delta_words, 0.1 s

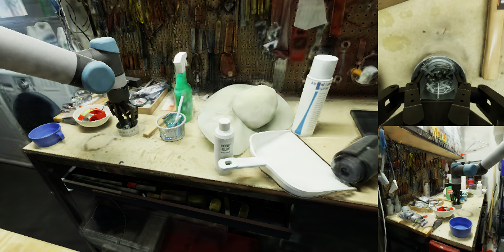R -266 406 660, 1 100 0, 86 0 -51, 45. Camera 443, -4 55 83, 100 7 0

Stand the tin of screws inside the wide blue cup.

R up 7 open 40
